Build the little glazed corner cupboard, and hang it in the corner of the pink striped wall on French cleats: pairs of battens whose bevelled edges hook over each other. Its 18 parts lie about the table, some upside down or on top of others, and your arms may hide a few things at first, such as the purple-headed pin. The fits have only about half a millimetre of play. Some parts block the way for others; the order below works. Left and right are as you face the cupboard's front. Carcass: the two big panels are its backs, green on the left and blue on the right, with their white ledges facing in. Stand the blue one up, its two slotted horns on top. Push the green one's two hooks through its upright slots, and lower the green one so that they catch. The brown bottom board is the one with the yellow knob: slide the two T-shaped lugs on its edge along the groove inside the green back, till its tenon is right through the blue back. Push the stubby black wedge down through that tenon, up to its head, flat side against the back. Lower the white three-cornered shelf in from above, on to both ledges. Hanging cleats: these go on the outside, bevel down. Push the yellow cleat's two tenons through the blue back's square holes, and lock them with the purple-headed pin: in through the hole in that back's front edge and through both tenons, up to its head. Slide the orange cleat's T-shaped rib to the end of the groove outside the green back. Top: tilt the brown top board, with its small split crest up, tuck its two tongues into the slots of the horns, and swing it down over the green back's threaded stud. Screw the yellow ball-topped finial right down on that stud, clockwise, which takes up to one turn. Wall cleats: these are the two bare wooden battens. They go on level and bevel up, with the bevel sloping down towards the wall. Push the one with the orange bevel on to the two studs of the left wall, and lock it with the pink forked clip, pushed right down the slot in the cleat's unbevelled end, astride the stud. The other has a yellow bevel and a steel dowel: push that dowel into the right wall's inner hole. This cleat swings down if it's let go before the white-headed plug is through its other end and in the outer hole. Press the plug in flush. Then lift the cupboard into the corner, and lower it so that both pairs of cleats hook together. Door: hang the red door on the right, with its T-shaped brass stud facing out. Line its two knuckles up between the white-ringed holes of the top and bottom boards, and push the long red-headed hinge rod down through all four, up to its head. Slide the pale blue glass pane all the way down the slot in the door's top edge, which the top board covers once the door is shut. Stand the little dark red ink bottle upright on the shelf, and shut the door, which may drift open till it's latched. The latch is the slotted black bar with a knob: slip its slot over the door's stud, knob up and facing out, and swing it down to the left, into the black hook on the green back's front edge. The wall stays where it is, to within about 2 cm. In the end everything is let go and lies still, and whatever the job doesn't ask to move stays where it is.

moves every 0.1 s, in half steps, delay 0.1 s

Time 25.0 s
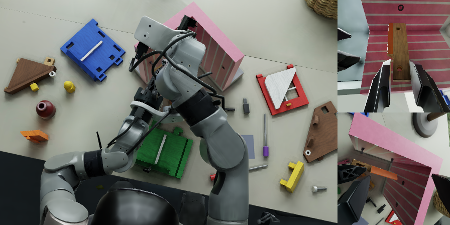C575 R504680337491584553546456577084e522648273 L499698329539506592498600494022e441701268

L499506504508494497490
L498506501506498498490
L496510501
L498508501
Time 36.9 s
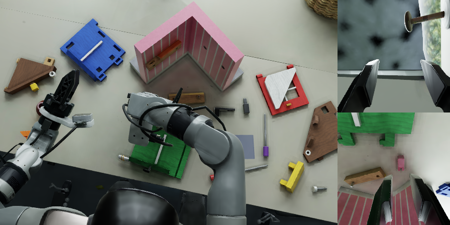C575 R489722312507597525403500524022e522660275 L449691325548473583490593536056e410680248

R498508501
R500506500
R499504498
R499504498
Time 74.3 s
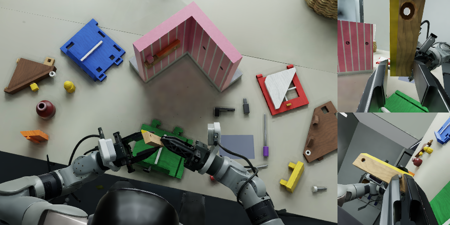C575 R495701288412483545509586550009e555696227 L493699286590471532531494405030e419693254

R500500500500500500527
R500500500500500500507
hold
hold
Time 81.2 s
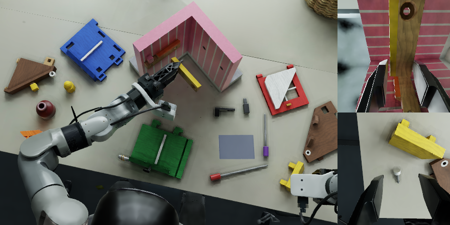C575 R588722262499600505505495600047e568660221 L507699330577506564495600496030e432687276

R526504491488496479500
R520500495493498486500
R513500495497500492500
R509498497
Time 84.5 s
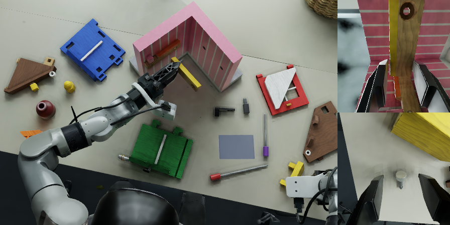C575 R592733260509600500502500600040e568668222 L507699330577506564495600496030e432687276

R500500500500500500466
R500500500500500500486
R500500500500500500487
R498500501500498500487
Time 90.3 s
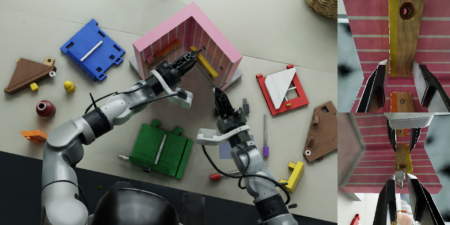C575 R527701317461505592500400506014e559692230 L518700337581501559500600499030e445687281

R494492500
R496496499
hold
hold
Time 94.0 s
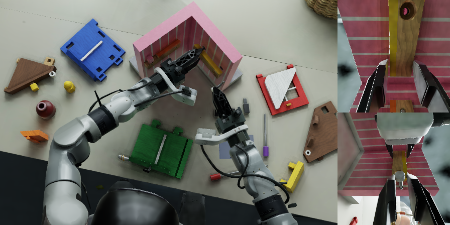C575 R526700317461504592501400505014e559692230 L521700340581501559499600499030e449687282

L511498507
L506498504
hold
hold
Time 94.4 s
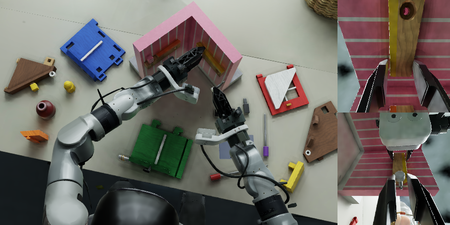C575 R526700317461504592501400505014e559692230 L522700340580501559499600499030e451687283

hold
R491502510504500501490
R482504515
R479510518504500501490
R483512512
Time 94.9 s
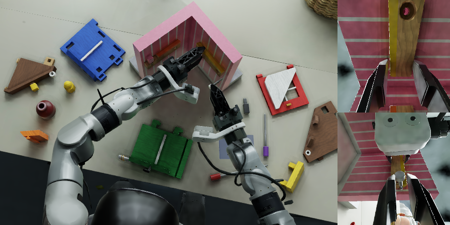C575 R524700319460501592503400502014e558693232 L522700340580501559499600499030e451687283

R488510513
R492506513
R492506513
R492506513
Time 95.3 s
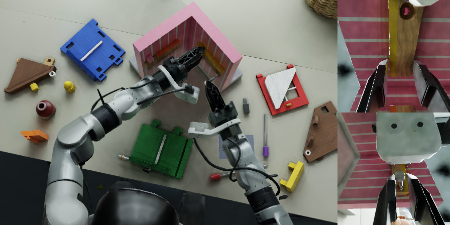C575 R522700322461500592503400501013e556694235 L522700340580501559499600499030e451687283

R492506513
R494506508
R497506503
R497504499
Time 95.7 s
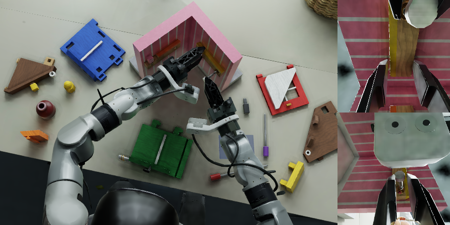C575 R522700324461501592502400502013e555695237 L522700340580501559499600499030e451687283

R497504499
R497502499
R497502499
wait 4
R503500501
R503500503
R506500504
R508500506
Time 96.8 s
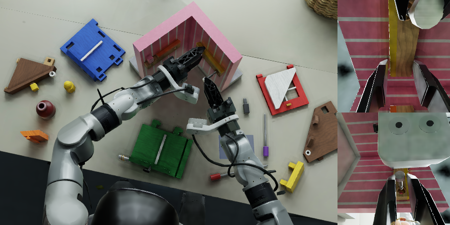C575 R522701324460501592501400502013e555694237 L522700340581501559499600499030e451687283

R508498506
R508498506
R508498506
R511498507
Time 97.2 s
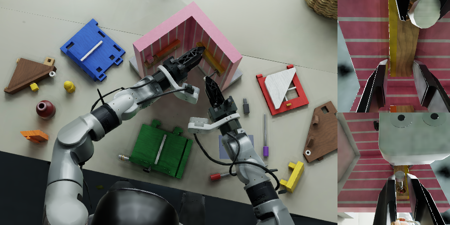C575 R522701325460502592500400502013e555694237 L522700340581501559499600499030e451687283

R511498507501504502490
R511498507
R508496506
R506496504
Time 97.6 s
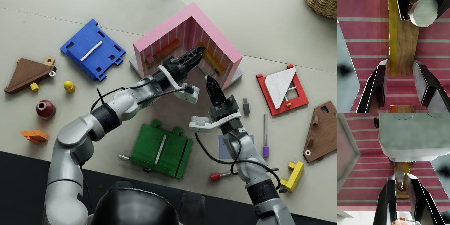C575 R523702325461502592500400502013e555694238 L522700340581501559499600499030e451687283

R505496502
R505496502
R503496501
hold
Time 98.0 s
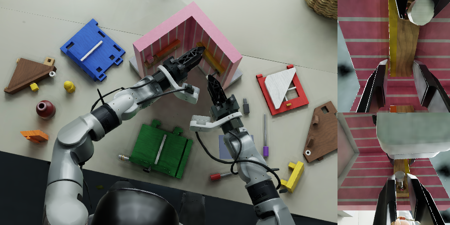C575 R524701325461502592501400502013e555694238 L522700340581501559499600499030e451687283

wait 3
R503500501
R506500504
R509500507
R512500509
R513500508
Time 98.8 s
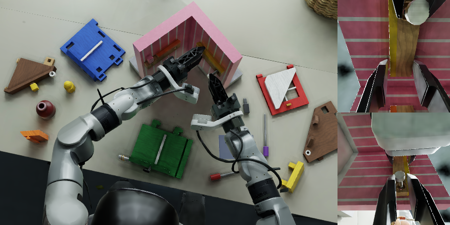C575 R524701326460501592502400502013e555694238 L522700340580501559499600499030e451687283

R515498512
R519498512498502501490
R522498514
R523500511
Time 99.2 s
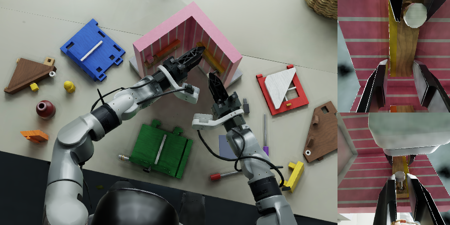C575 R525701327459501591503400502013e556693239 L522700340581501559499600499030e451687283

R515500505
R510500503
R510500503
R510500503
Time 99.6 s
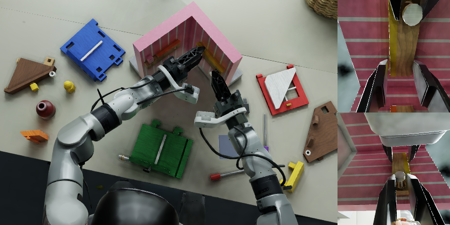C575 R526701328459501591503400503013e556693240 L522700340581501559499600499030e451687283

R510500503
R510500503
R510500503
R509500501
R509500501
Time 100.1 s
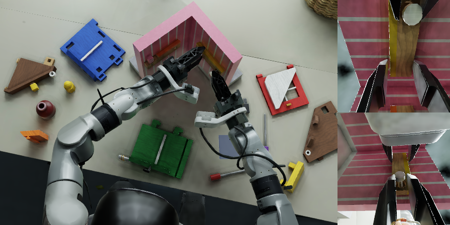C575 R526701328459501591503400503013e556693240 L522700340580501559499600499030e451687283

R507500502
R507500502
R507500502
R507500502
R507500502
R507500502
R505500502
R504500501
R504500501
R505500502
R505500502
R504500501
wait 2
R504500501
hold
R502500499
hold
R504500499
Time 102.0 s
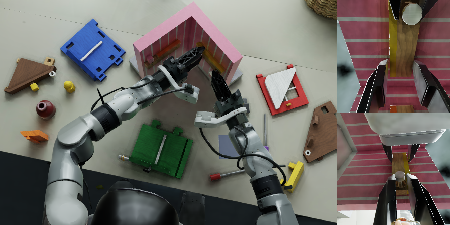C575 R526700328460501591502400503013e556692240 L522700340580501559499600499030e451687283

R504500501
R504498501
R503500503
hold
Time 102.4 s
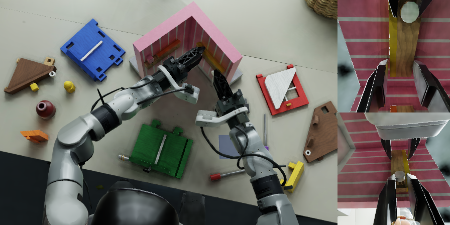C575 R527700328461501592502400502013e556692240 L522700340581501559499600499030e451687283

R498502501
R496502501
R496502501
R497502499
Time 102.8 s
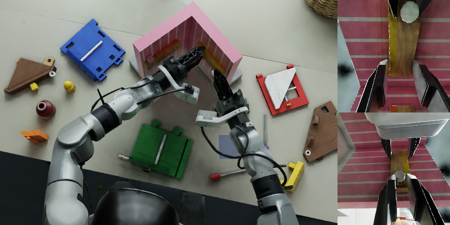C575 R527700328460501592502400502013e556692240 L522700340580501559499600499030e451687283

R497500499
R497498499
hold
R498502501
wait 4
R498502501498500501535
R498502501498500501535
R498496501501500502528
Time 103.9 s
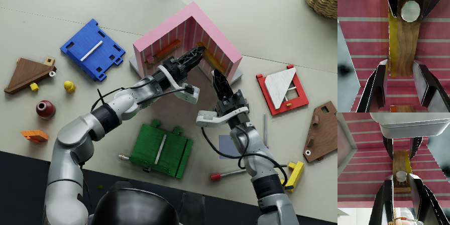C575 R527701328460503592502400504029e556692240 L522700340581501559499600499030e451687283

R496490501505500502509
R496490501
R496492499
R474500492498490501500
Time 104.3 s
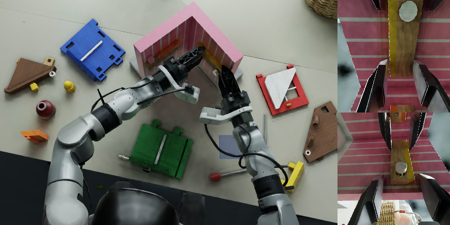C575 R531700329466501594502400502047e556692240 L522700340581501559499600499030e451687283

R472502493498490501500
R478504493498492501500
R491504486
R499504479
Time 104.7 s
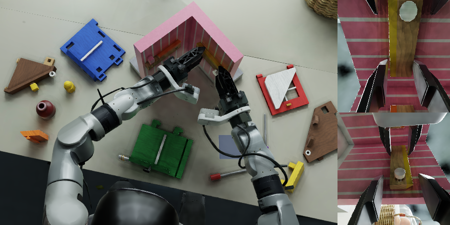C575 R528700328462501593502400502047e556692239 L522700340581501559499600499030e451687283

R506502475
R507498483
R506494487
R508498487
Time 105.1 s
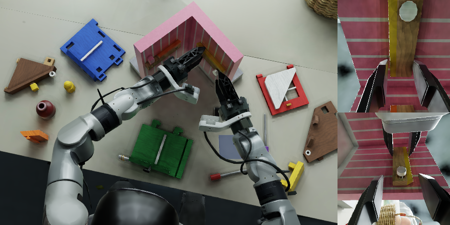C575 R529701325461502592502400503047e557692237 L522700340581501559499600499030e451687283

R509500484
R509500484
R507498485
R506498492
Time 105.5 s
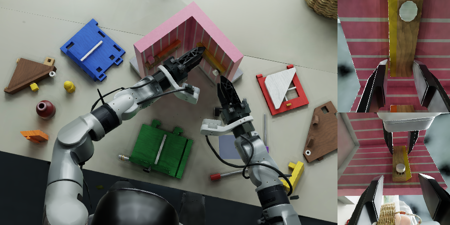C575 R530701322461502592502400503047e558691235 L522700340581501559499600499030e451687283

R503498497
hold
hold
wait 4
R501500497502500499460
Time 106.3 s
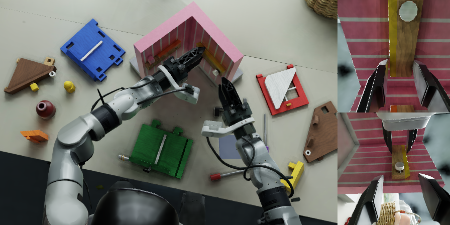C575 R530700322462502592502400503047e559691234 L522700340581501559499600499030e451687283

R500500500502500499460
R500500500500500500466
R500502500499498498486
hold
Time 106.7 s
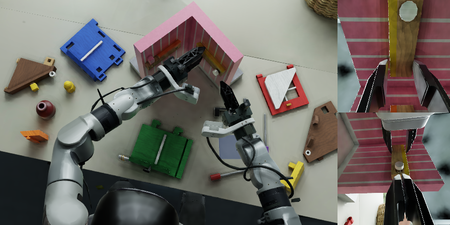C575 R531700322462501592502400502000e559691234 L522700340581501559499600499030e451687283

hold
hold
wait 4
R498502482509506488500
R495502462515510478500
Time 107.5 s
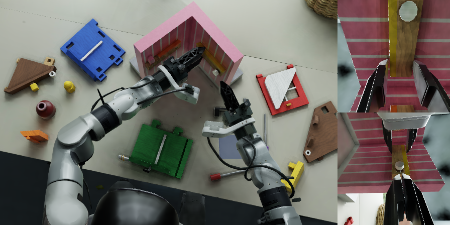C575 R531700321462501592501400501000e559692232 L522700340581501559499600499030e451687283

R489500464523512469500
R486494477527512467500
R484496497527514467500
R485502505525514468500
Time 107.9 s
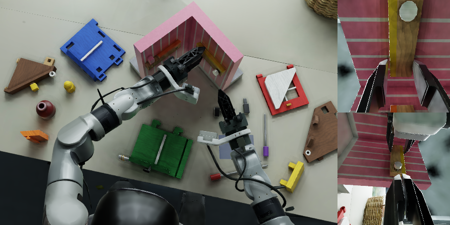C575 R529700317468495594485402490000e558693229 L522700340581501559499600499030e451687283

R485502518525514468500
R485504524522514467500
R489506517515510476500
R489506512512508481500
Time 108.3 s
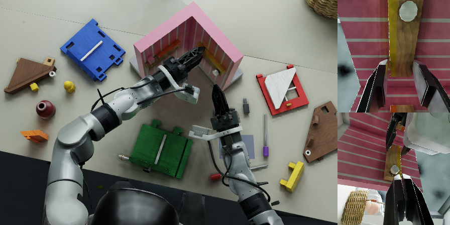C575 R527700321474487596465409478000e553698232 L522700340581501559499600499030e451687283

R491506512511506483500
R488504515511506483500
R489504512509506484500
R486504509513506483500
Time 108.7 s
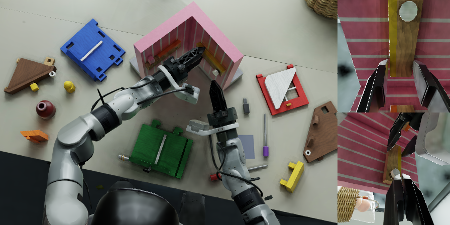C575 R526700323476483596457414474000e551699235 L522700340581501559499600499030e451687283

R484504510516508479500
R486504507515508478500
R489502504509504484500
R493502498504502492500
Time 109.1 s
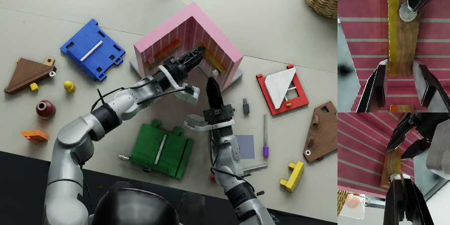C575 R525701325479478595446421470000e547701238 L522700340581501559499600499030e451687283

R491500499
R491500499
R491502499
R491502499
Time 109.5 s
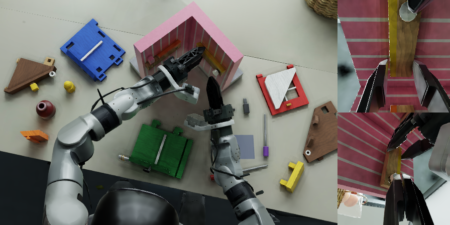C575 R525701325479477595444423469000e547701238 L522700340581501559499600499030e451687283

R493502498
R496500499
hold
hold
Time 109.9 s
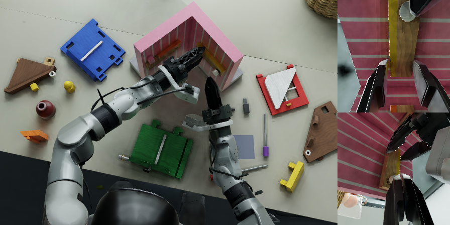C575 R524701325479477595444423469000e547701238 L522700340581501559499600499030e451687283

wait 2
R503498501
R505498502
R508498504
R512498504
R515500505
R515500505
R515500507
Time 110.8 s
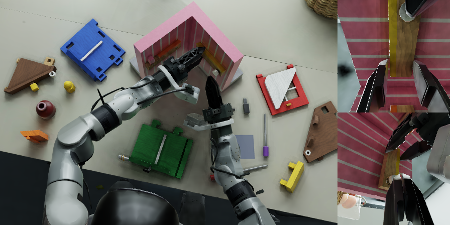C575 R524700325478477595444424468000e547700239 L522700340581501559499600499030e451687283

R515500507
R515500507
R515502507
R513502506
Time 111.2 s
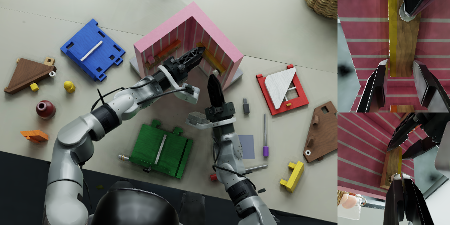C575 R525700326477477595444424468000e547700239 L522700340581501559499600499030e451687283

R512502504
R511500502
R511500502
R511500502
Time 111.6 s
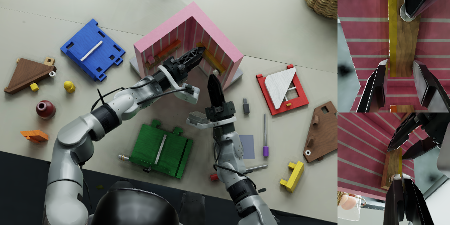C575 R525701326477477594444424468000e548700239 L522700340581501559499600499030e451687283

R511500502
R511500502
R510500503
R509498501
R507498502
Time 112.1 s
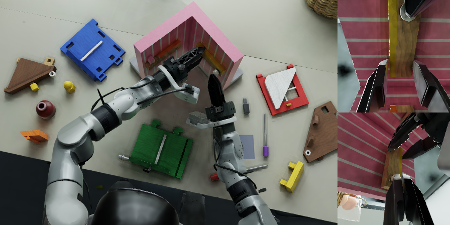C575 R526701326477477594445423467000e548700239 L522700340581501559499600499030e451687283

R507498502
hold
R495500498
R495500498
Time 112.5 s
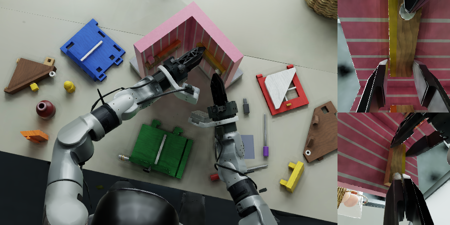C575 R527701327479477595444423469000e548700239 L522700340581501559499600499030e451687283

R495500498
R496500499
R496500499
R496500499
R496500499
R496500499
R496500499
R498502501
R503502503
R504502505
R506504506
R506502506
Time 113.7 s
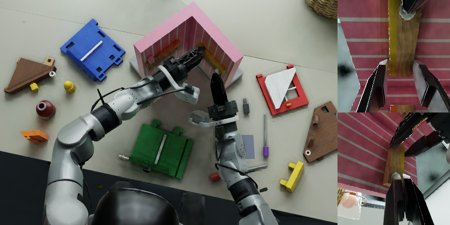C575 R527700327477477595444424468000e548700240 L522700340581501559499600499030e451687283

R508502504
R508502504
R508502504
R508502504
R508502504
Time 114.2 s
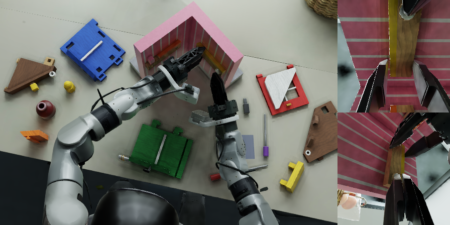C575 R527700327477477594444424468000e548700240 L522700340581501559499600499030e451687283

R507502502
R504502501
R504500501
hold
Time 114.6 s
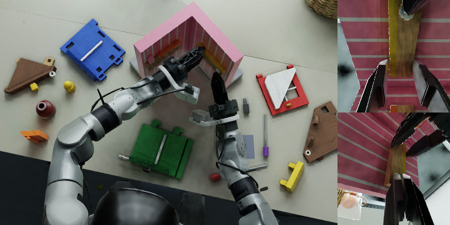C575 R528701328478477595444423468000e548700240 L522700340581501559499600499030e451687283

R497500497
R493500492
R488500489
R483500487
R478500486
R476500487
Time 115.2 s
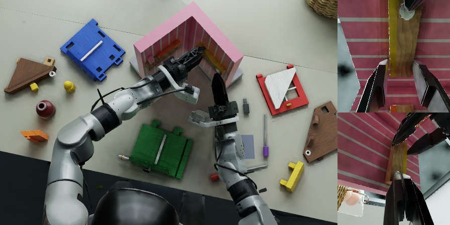C575 R528701327482478596444422471000e548700239 L522700340581501559499600499030e451687283

R477500489502492499500
R480502492502492499500
R481502494500492500500
R483502495500494500500
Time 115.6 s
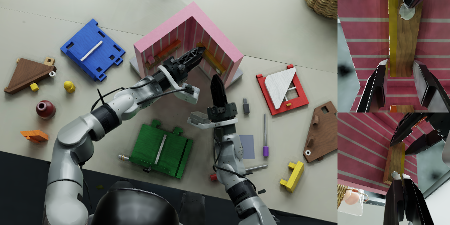C575 R527700326481477595444423470000e548700239 L522700340581501559499600499030e451687283

R483502495
R488502496
R490500497
R493500498
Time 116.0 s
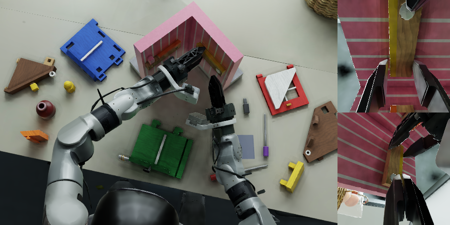C575 R526701326479477595445423469000e547700238 L522700340581501559499600499030e451687283

R496500499
hold
hold
hold
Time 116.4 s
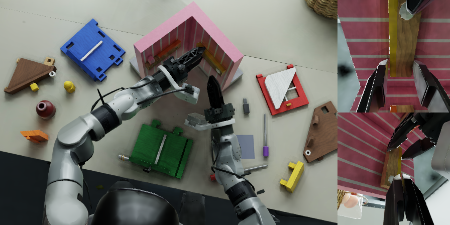C575 R525701325479477595445423469000e547700238 L522700340581501559499600499030e451687283

hold
R503500501
R506500504
R508500506
R512498509
R514496510
R516494509
